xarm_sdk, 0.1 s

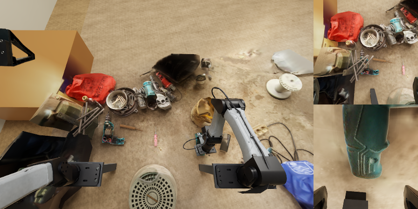R 100 -314 54, -25 -4 -97, 17 -99 0, 83. L 275 352 811, 49 1 -87, -2 -100 -2, 98. Camera 55 2 1059, 37 1 -93, 1 -100 0
right.set_servo_cartesian([99.7, -314.1, 53.6, -179.9, 14.8, 9.8])
right.set_gripper_position(716)
left.set_servo_cartesian([275.2, 352.3, 810.7, -178.6, -29.1, -1.8])
left.set_gripper_position(850)

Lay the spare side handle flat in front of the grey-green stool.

right.set_servo_cartesian([128.2, -327.2, 106.6, -181.1, 10.0, 7.4])
right.set_gripper_position(652)
left.set_servo_cartesian([275.2, 352.2, 810.8, -178.6, -29.1, -1.8])
